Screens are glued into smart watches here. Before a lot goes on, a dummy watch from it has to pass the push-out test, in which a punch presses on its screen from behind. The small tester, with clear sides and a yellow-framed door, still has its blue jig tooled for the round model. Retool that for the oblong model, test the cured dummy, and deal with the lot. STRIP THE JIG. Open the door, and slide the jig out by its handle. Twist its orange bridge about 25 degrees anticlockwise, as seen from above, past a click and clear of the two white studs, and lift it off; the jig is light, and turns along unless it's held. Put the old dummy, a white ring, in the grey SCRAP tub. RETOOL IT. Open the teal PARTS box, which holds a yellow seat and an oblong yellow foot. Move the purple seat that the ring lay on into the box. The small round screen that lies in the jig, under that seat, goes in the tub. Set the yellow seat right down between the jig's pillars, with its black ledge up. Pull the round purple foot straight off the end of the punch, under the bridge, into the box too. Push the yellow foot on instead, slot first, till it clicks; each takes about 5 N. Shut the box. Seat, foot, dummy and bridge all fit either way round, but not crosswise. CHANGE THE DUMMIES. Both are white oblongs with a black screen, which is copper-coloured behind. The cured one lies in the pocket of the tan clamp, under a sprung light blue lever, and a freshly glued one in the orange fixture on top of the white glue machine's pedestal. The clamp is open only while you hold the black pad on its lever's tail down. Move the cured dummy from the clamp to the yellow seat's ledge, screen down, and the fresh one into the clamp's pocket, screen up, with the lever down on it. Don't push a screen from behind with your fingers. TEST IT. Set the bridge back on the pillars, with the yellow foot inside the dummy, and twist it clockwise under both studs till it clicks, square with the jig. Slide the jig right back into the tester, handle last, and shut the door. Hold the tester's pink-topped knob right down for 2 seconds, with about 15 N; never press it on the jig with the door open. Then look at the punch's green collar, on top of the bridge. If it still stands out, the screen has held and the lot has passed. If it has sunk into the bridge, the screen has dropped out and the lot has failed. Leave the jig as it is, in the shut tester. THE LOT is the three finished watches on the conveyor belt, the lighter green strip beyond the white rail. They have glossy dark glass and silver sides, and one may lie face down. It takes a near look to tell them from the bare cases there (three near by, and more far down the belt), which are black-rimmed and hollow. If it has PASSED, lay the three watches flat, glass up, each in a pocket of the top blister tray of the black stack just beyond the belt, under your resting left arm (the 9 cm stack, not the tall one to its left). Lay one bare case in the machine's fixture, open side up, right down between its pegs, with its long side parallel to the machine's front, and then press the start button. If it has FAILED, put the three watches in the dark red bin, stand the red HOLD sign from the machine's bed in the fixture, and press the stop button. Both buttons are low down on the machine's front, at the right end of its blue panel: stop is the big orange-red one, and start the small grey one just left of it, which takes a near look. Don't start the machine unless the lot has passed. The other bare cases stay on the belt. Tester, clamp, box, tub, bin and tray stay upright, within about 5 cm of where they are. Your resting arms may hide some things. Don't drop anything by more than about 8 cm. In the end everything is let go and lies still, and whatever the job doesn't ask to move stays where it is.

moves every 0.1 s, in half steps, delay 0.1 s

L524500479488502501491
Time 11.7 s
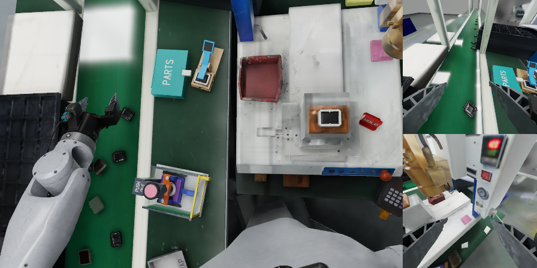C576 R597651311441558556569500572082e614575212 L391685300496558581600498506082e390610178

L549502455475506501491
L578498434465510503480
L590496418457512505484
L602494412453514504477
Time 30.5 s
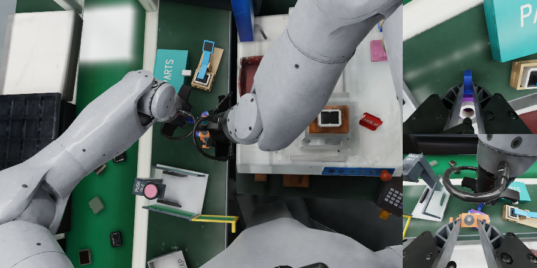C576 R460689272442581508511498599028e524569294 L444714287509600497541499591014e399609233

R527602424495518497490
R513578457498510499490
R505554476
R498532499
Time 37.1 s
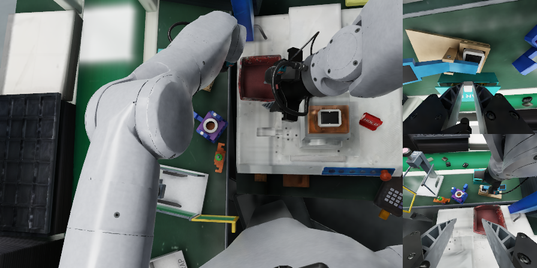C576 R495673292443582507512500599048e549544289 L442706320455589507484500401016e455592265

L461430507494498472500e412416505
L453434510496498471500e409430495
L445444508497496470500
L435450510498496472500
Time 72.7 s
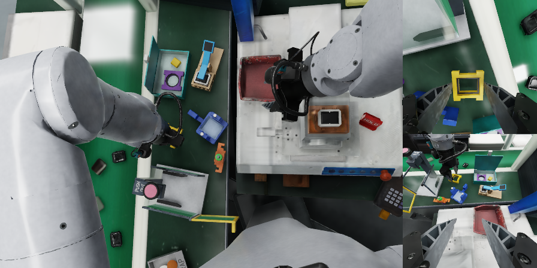C576 R495673292443582507512500599048e549544289 L430711277500600500409500542057e440569266

L611418520502524501490
L620438520502524501490e540442487
L607480513500520500490e515484496
L587512514501514498490
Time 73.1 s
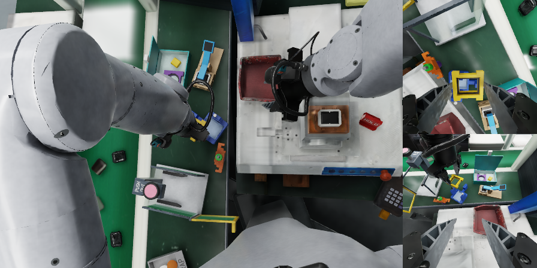C576 R495673292443582507512500599048e549544289 L454697281499600500418499557057e450556264

L545516504498508499490
L516506499e496508503
Le488502501
hold
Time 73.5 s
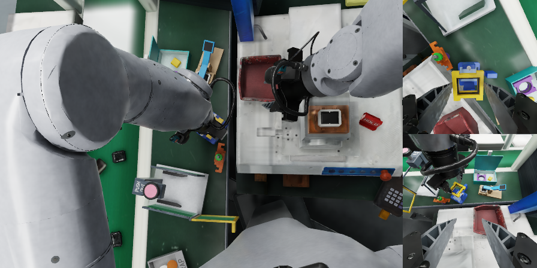C576 R495673292443582507512500599048e549544289 L460699282500600499420500560057e451558265

hold
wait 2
L496510500
L491520500
L494528499e466530505
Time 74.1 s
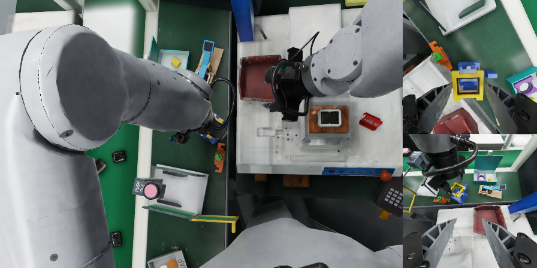C576 R495673292443582507512500599048e549544289 L459700282500600499420500560057e450559265

L498532499e462536505
L504534496
L504536497
L500536500
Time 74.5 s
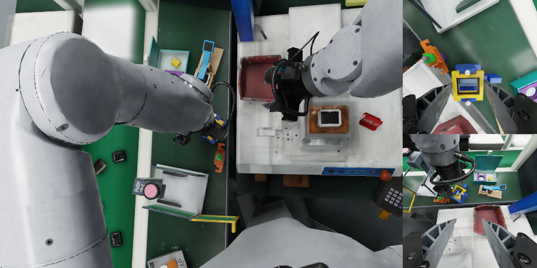C576 R495673292443582507512500599048e549544289 L459707282500600499420500560057e445567266

L500534500e479536503
L501528498e477532502
L502524496
L503512499
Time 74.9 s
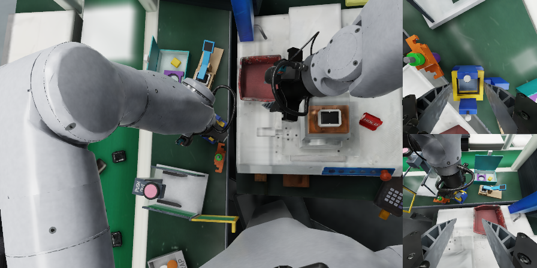C576 R495673292443582507512500599048e549544289 L459713282500600499420500560057e443572267

L501504498
hold
hold
R473510509504498497492 L500500500503500499514
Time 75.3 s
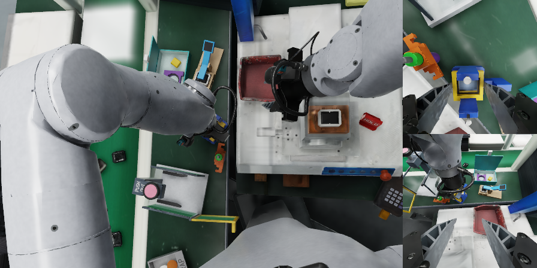C576 R495673292443582507512500599048e548544289 L459714282500600499420500560057e442573267

R445518517509494496492 L500500500503500499512
R414530529514490494480 L499478497500500500509
R402540540517490493483 L499456497
R401544555517488493476 L490434506503498499500
